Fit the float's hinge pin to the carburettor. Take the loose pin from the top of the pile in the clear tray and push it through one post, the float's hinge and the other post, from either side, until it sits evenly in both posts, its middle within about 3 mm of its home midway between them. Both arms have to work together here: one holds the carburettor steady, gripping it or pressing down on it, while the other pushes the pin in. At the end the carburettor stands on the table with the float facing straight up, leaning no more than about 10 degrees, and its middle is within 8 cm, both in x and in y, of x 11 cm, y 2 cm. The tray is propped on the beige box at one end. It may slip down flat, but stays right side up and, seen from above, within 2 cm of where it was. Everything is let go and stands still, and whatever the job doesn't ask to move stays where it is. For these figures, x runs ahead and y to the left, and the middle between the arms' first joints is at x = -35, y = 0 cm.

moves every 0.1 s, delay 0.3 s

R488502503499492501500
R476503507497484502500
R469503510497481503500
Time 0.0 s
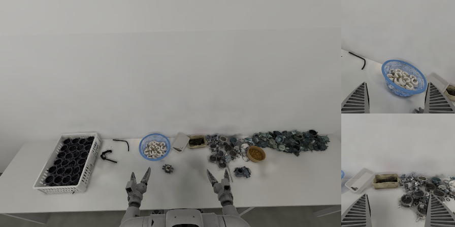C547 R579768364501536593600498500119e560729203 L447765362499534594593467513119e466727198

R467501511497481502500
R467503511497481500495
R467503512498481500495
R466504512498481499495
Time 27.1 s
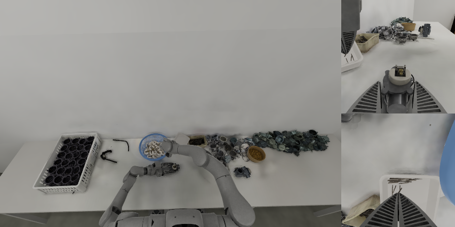C547 R517809433533583544418502557000e552704349 L505817389587542527530500404066e409748289

R500498501
R500498501
hold
hold
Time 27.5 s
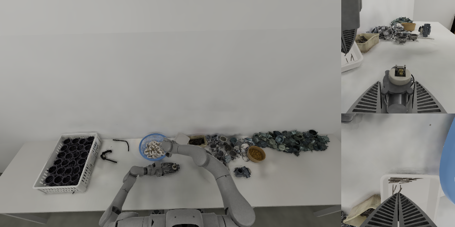C547 R518809433533583544418502557000e552704349 L505817389587542527530500404066e409748289

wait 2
R499492495501492500500
R498483490501484500500
R500477491502481500500
R499477490503482501500
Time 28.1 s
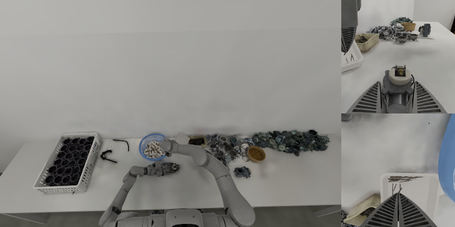C547 R516809431531584545416502554000e555700350 L505817389587542527530500404066e409748289

R496481487502482501500
R495483485502481501500
R494487483502481501500
R493490481502481501500
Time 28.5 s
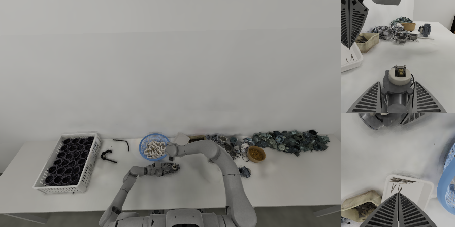C547 R515801425517583553405500530000e566685353 L505817389587542527530500404066e409748289

R492492481502481501500
R492494480502481501500
R491497480502481501500
R491500479501481501500e519489495
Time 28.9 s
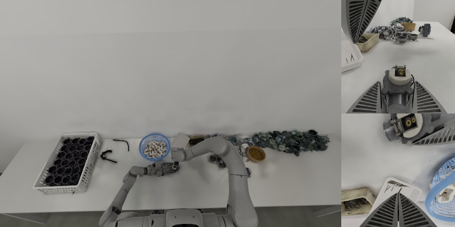C547 R512798416501582557400499503000e575674352 L505817389587542527530500404066e409748289

R491504479501481501500e518493495
R493508477501482501500
R494511480501483501500
R495510485501485501500
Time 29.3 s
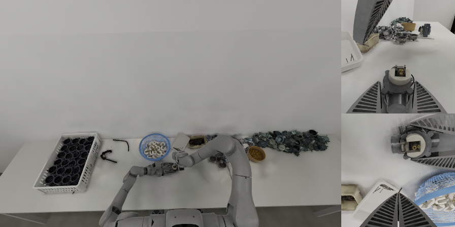C547 R508798408484581557403498476000e581669350 L505817389587542527530500404066e409748289

R496509489500488501500
R497505494500493501500
R499505495500495500500
R499507495500494500500
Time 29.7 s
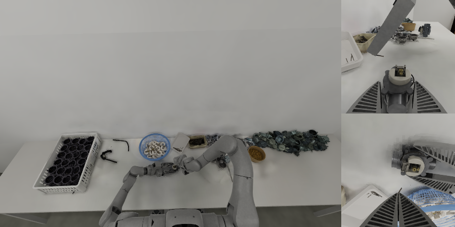C547 R507802401472580553410497457000e585668349 L505817389587542527530500404066e409748289

R499508495500493501500
R499507495500494501500
R499507495500495500500
R499507496500495500500
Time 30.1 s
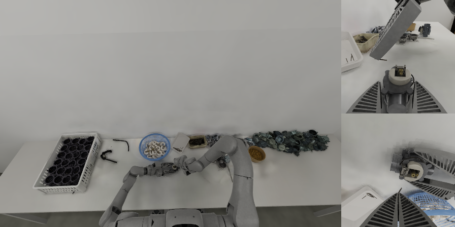C547 R506804400467580551414496450000e586668349 L505817389587542527530500404066e409748289

R499508496500495500500e508509500
R499507496500496500500e510510500
R501506497
R501503498
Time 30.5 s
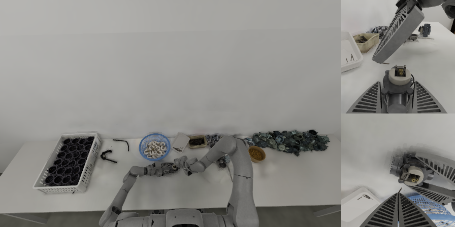C547 R506805399464579549417497444000e587668349 L505817389587542527530500404066e409748289

R500502498
R500502498
R500502498
R500502498
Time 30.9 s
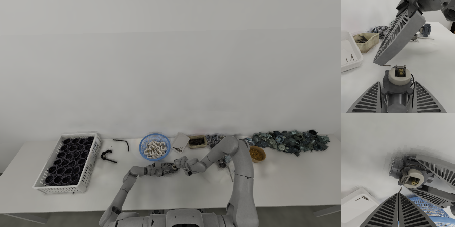C547 R506806399463579549417496444000e589670349 L505817389587542527530500404066e409748289

hold
hold
hold
hold
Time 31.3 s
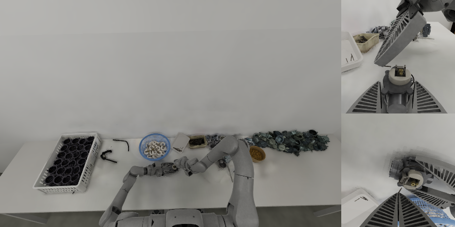C547 R506807398463579548418496443000e588670349 L505817389587542527530500404066e409748289

R500503501496496498500
R500505501492493495500
R500500504495496496500
R500500503
R499503501
R499502501e505506500
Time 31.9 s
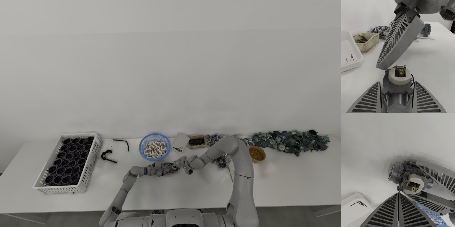C547 R506809398464584541421496438000e587669349 L505817389587542527530500404066e409748289

R500502499e507506500
R501502499
R500502499
R500501498
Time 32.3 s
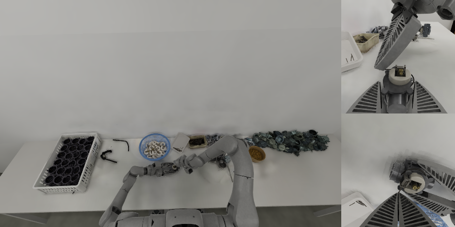C547 R506809398464584541421496438000e587669349 L505817389587542527530500404066e409748289

hold
hold
hold
hold
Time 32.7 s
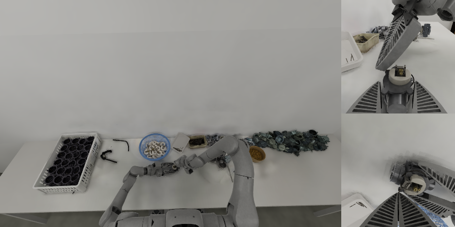C547 R506810398464584540421496438000e588670349 L505817389587542527530500404066e409748289

hold
hold
hold
R500500501500500500514
R500500501500500500514
R500500500500500500510
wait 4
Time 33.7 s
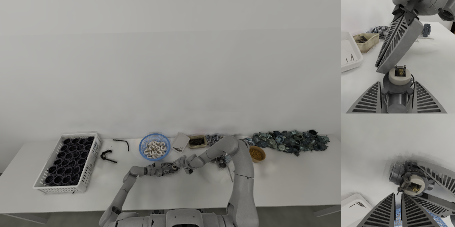C547 R506810398464584540421496438013e588670349 L505817389587542527530500404066e409748289

R500501501494503500500
R500501502488507500500
R500500502486508500500
R500500502486508500500
R500500502485508500500
R499501500485508500500
R498502500485508500500
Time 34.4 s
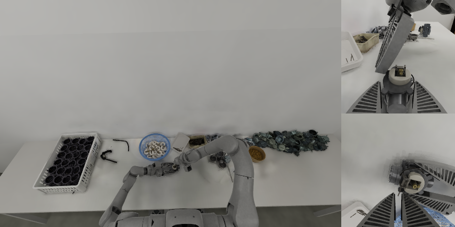C547 R507810399468591528415487449013e586671349 L505817389587542527530500404066e409748289

R498502499485508501500
R498502498485508501500
R497502498485508500500
R495501497491504500500
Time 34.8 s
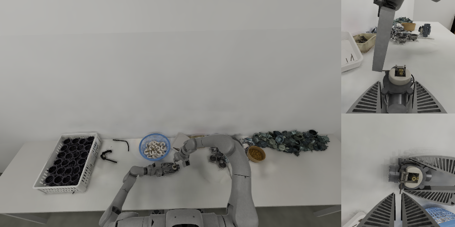C547 R507810400471595515410479461013e582674351 L505817389587542527530500404066e409748289

R496502496497501500500
R497500497
R497499498
R497499498
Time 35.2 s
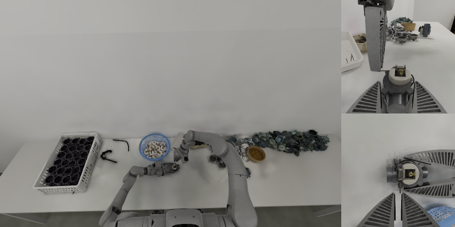C547 R507811400473596503407475472013e577681352 L505817389587542527530500404066e409748289

R497499498
R498500498
hold
hold
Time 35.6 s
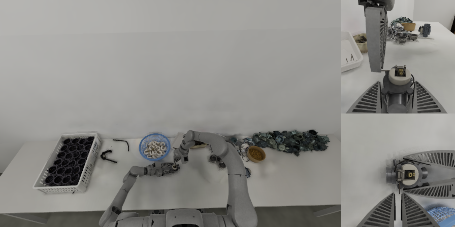C547 R507811400472596502407474473013e577682352 L505817389587542527530500404066e409748289

hold
R499502498
R498504498499499501500
R498503499500499501495
R500502501500499500495
R500500502501499500495
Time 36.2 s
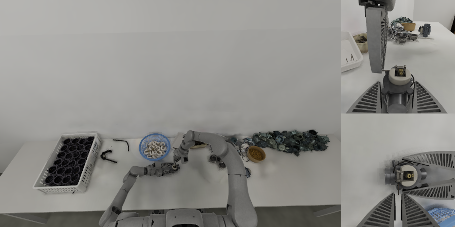C547 R506811399472596502407474473013e577682352 L505817389587542527530500404066e409748289

hold
hold
R501499502
R501499502
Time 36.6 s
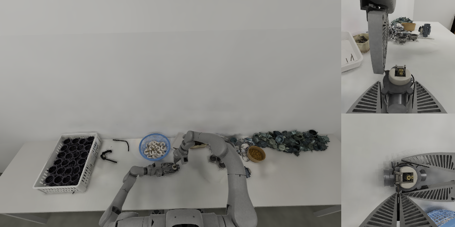C547 R506812399472596501408473472001e577683353 L505817389587542527530500404066e409748289

R501497503
R501495504
R502494505
R503494506
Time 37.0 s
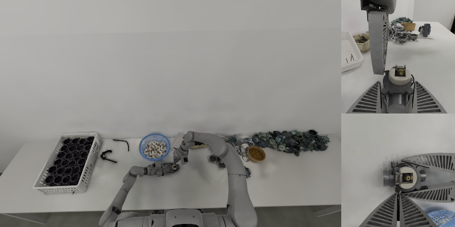C547 R506812399472596501408473472001e577683353 L505817389587542527530500404066e409748289

R502496504
R501497502
R501498501
hold
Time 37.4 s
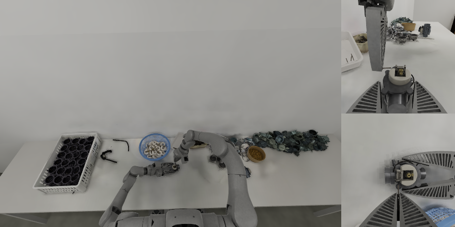C547 R506810400472596501408473472001e577682352 L505817389587542527530500404066e409748289

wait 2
R500500499
R501500497
R501500497500501500500
R502500498
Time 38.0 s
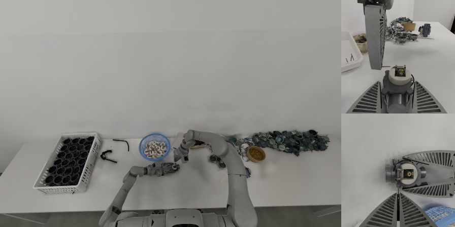C547 R507810400472596501408473472001e577682352 L505817389587542527530500404066e409748289

R502500498501502500500
R502501498
R502500499
hold
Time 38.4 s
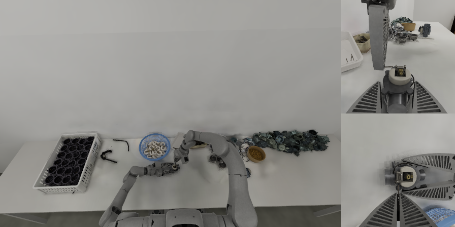C547 R507810398471596502408473472001e578681352 L505817389587542527530500404066e409748289

hold
hold
hold
hold
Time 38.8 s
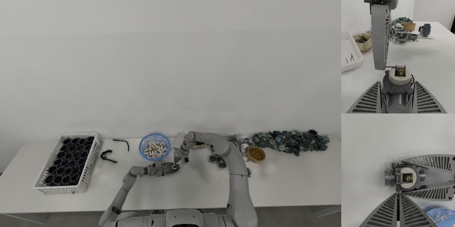C547 R507810398471596503408473472001e579680352 L505817389587542527530500404066e409748289

hold
R501501499
hold
R501500498
hold
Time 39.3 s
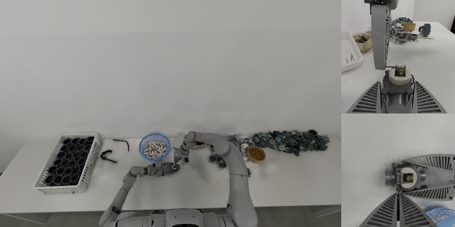C547 R507810398471596503408473473001e579679352 L505817389587542527530500404066e409748289

R500500498
R500500498
R501500498
R501500498
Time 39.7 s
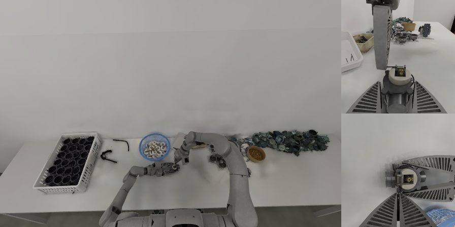C547 R507810397471596503408473473001e580679352 L505817389587542527530500404066e409748289

R501501498
R501501497
R500500497
hold
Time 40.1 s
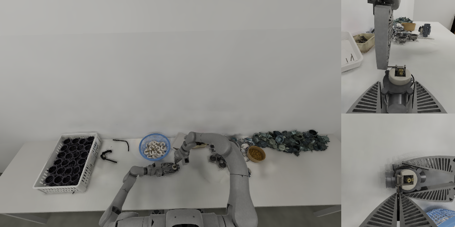C547 R508810397471596503408473473001e580679352 L505817389587542527530500404066e409748289

hold
hold
R500500498
R501500496
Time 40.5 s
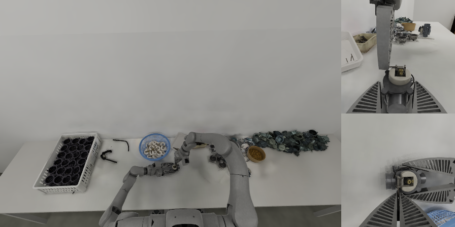C547 R508810397472596503408473473001e580678352 L505817389587542527530500404066e409748289

R501500496
R501500496
R501500496
R501500496
R501500496
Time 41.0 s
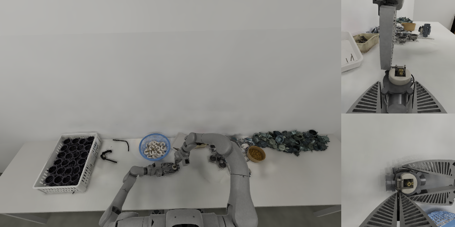C547 R508810395471596503408473473001e581677352 L505817389587542527530500404066e409748289

R501500495
R501501495
R501501495
R501501495
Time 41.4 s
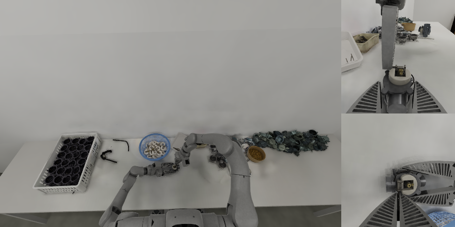C547 R509810395471596504407473473001e582677351 L505817388587541527530500404066e409748289

R500501495
R500501495
R500501496
R500501496
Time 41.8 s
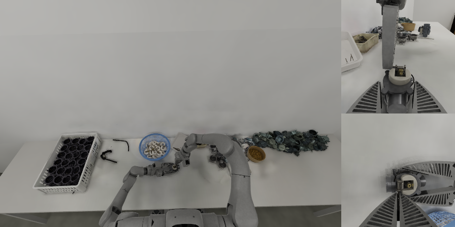C547 R509810394471596504407473473001e582676351 L505817388587541527529500404066e409748289

R500501495
R500501496
R500501496
R500501496
R500501496
R500501496
R500501496
R500501496
R500501498499499500508
R499501499499499500508
R497501504500500500506
R495501509
R495501510
R496501508
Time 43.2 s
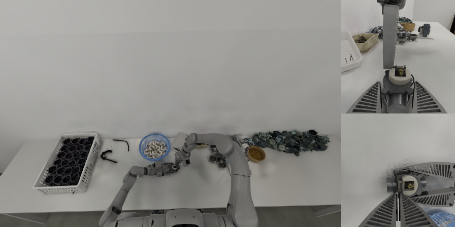C547 R509810394472596503407474473005e582677351 L505817388587541527529500404066e409748289

R498501506
R499501506
R501502504
R503502502
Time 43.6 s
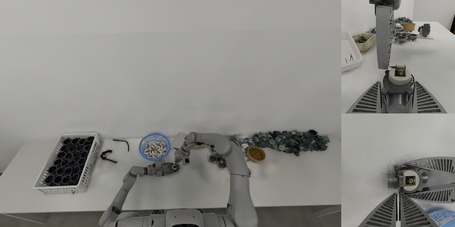C547 R509810397472596503407474473005e581678352 L505817388587541527529500404066e409748289

R503502500
R502502499
R501500501
R502499502
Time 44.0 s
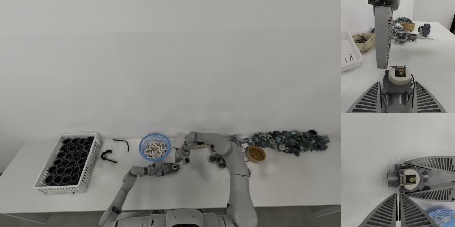C547 R509811397472596502407473473005e581679352 L505817388587541527529500404066e409748289

R502499502
R503499502
R503499503
R503500502
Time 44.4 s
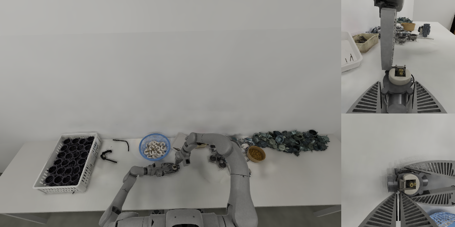C547 R509811395471596502408473473005e582678351 L505817388587541527529500404066e409748289

R503500502
R503500502
R503499502
R503499501
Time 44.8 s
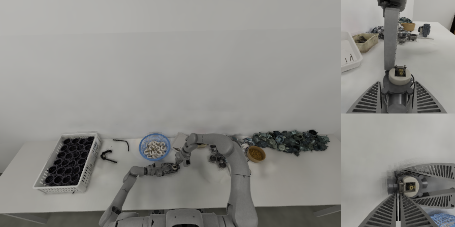C547 R510811393471596502408473473005e583677351 L505817388587541527529500404066e409748289

R503500501
R503501501
R503501501
R503501501
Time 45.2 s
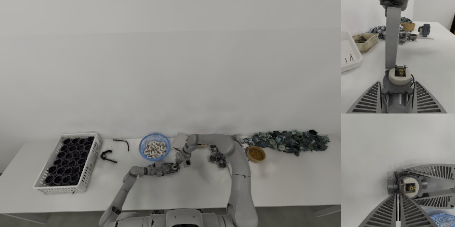C547 R510810393471596503408473474005e583676351 L505817388587541527529500404066e409748289

R503501501
R503501501
R503501501
R503501501
R503501501
R503501501
R503501501
R503501501
R503501501
R501500504
R499500507
R499494510
R497488511
R498481509500500500511 L499501501500500501529
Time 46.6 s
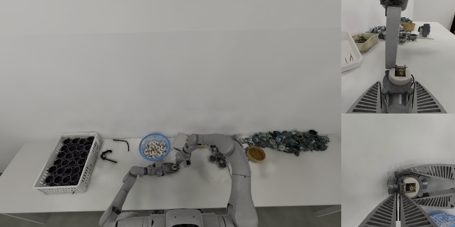C547 R510810394472596503407473473005e583676351 L505817388587541527529500404066e409748289

R500476507501500500511 L499501501500500501529
R503476505501500500515 L500499502500500500519
R506476503501500501511 L501498501
R508478502501501501515 L489491497
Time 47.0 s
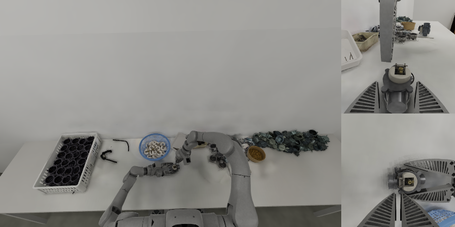C547 R510806395472596502407474473012e583675351 L504818388587542527529500404083e409748289

R510480502501501500511 L476483493
R508487503501500500506 L479487492
R509487503501500500511e511496496 L481487490
R512486502501500500510e514494494 L478480490
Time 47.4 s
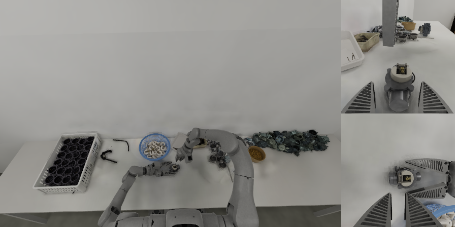C547 R514797395472596502408473473032e586668349 L499815388587542527530501405093e406746288

R510489503501501500506 L482485492
R510490503501500500511 L485485491
R513490502501500500511 L485480492
R512489503501500500506 L486481493e485481494
